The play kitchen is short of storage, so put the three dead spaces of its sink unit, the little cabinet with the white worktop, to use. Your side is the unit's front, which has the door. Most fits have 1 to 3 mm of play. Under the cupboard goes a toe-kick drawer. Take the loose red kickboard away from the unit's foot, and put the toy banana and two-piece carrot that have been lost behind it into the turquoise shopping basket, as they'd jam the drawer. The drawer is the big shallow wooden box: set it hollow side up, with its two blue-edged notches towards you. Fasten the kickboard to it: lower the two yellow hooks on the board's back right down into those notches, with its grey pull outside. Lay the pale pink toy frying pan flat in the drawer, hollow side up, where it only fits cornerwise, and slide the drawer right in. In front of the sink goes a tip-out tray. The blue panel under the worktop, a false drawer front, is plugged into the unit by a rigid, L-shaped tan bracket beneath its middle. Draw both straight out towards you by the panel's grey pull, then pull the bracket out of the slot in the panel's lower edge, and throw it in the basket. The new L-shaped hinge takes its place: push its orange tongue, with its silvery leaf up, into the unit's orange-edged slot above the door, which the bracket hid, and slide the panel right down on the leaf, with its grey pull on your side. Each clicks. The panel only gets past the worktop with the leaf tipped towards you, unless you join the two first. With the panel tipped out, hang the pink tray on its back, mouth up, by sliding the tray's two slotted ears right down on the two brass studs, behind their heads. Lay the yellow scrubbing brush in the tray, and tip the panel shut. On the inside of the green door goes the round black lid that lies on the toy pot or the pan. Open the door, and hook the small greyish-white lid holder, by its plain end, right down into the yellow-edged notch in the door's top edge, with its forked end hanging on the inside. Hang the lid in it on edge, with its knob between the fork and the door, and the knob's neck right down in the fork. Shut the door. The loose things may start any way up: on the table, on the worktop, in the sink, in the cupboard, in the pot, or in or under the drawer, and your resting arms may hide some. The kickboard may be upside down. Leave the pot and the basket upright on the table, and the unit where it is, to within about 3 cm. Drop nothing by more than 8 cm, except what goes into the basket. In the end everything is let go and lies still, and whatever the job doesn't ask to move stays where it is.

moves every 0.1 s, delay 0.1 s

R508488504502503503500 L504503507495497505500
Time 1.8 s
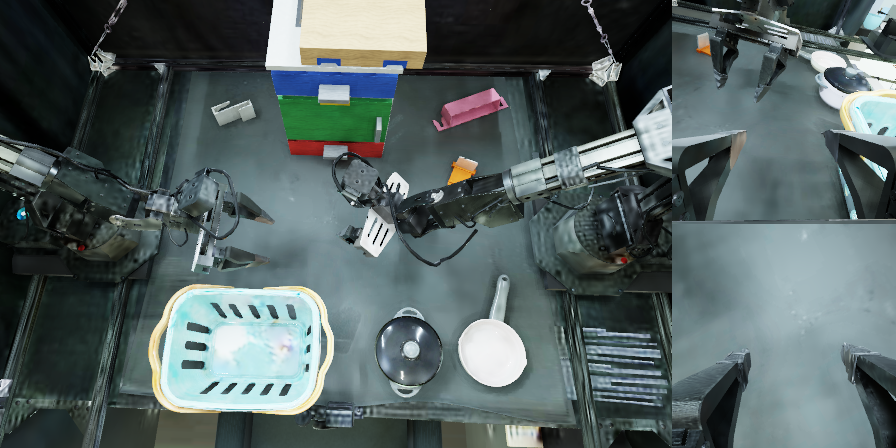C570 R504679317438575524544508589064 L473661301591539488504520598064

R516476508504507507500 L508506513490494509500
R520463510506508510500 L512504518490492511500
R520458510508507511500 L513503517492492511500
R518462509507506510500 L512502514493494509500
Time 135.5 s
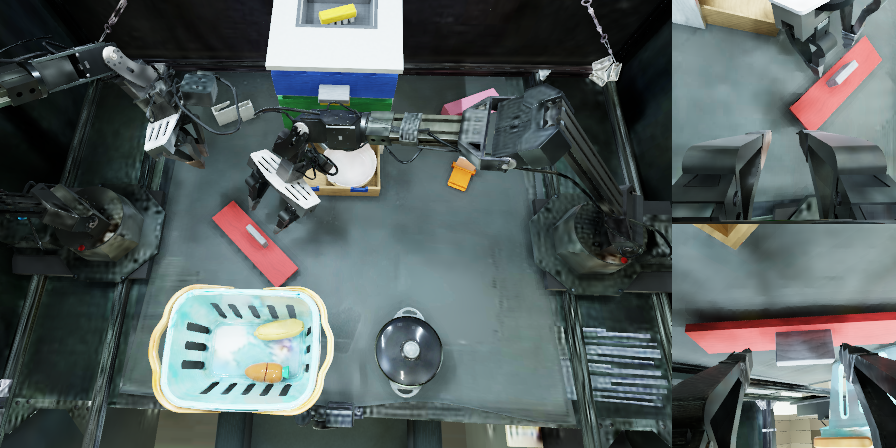C570 R463682318461583461569498428062 L439665341541587474498529596021

R499486489
R499486489
R499486489
R499486489
R499486489
R500489491
R500495495
R501498498
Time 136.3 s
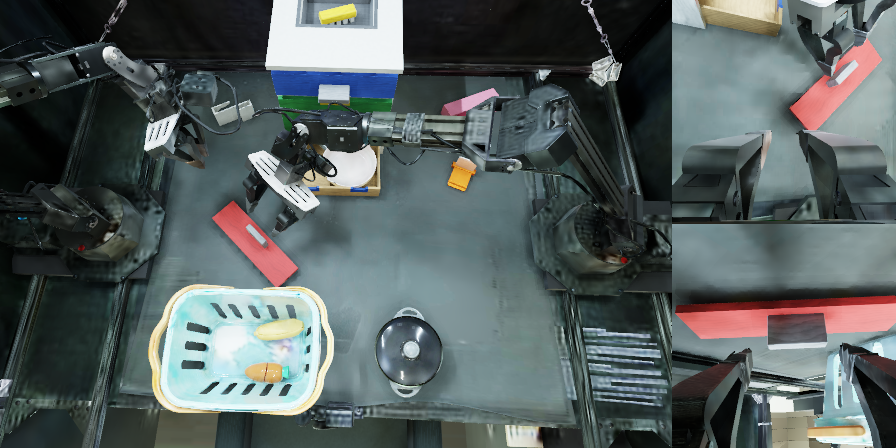C570 R463679315460583460570499428062 L439665341541587474498529596021

hold
R500498499
hold
hold
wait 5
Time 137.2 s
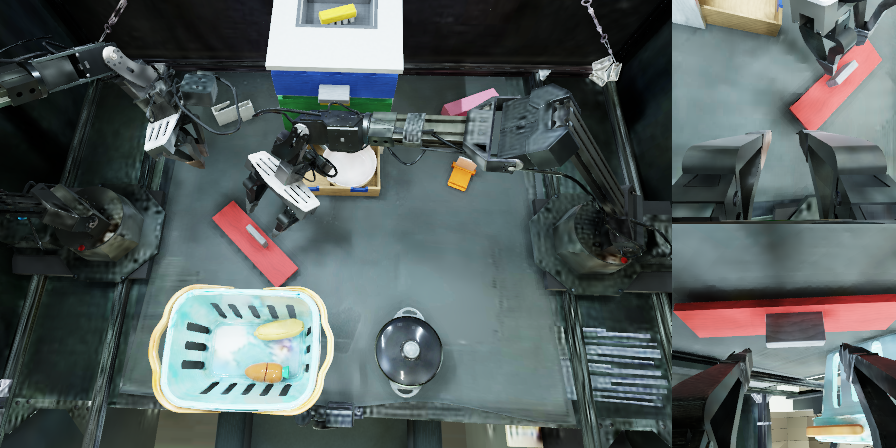C570 R463679315460583460570499428062 L439665341541587474498529596021

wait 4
R497505496
R494509492500499501500
R494509492
R494513493
R495517495
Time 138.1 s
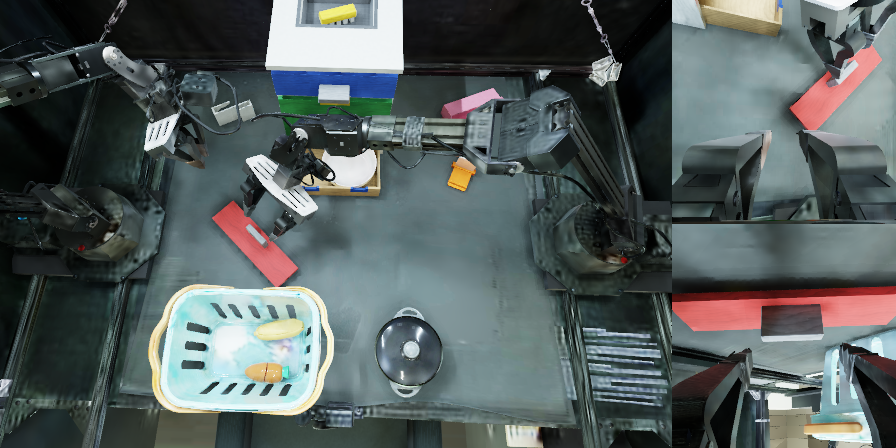C570 R461679313459582460570500428062 L439665341541587474498529596021

R494517496
R495515498
R495514498
R495514497
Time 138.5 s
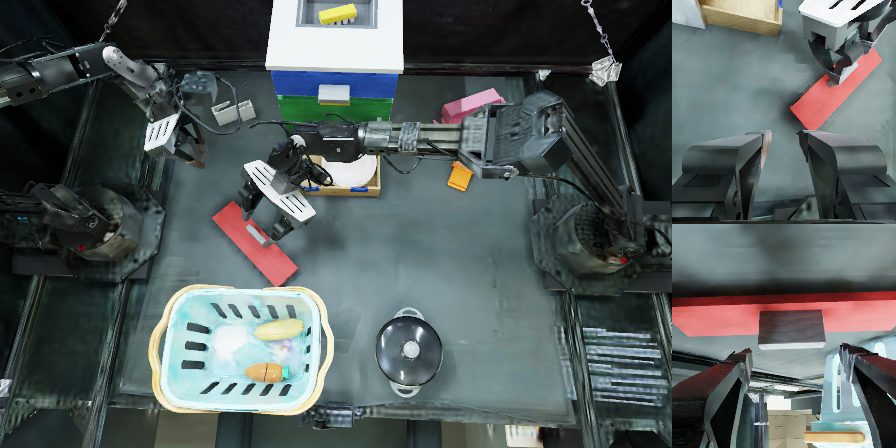C570 R460681312459582460570500429062 L439665341541587474498529596021

R495516496
R495516496
R496514497
R497511500
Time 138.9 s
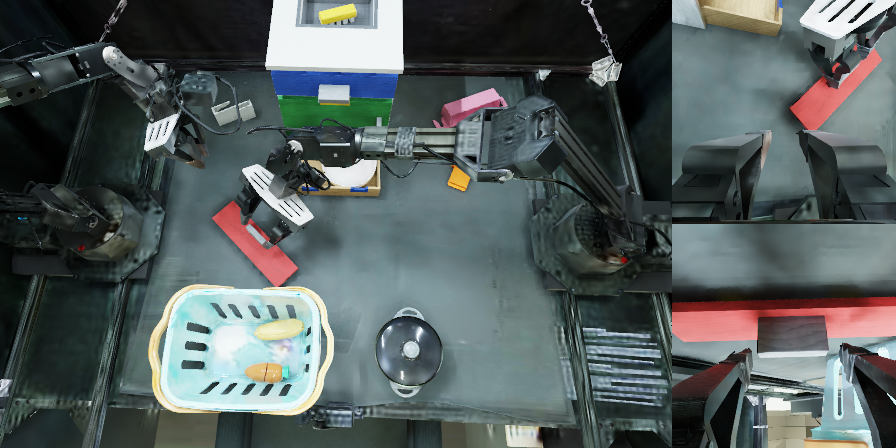C570 R459683310459582460570501429062 L439665341541587474498529596021

R498510501
R499509501
R499506501
R499503501
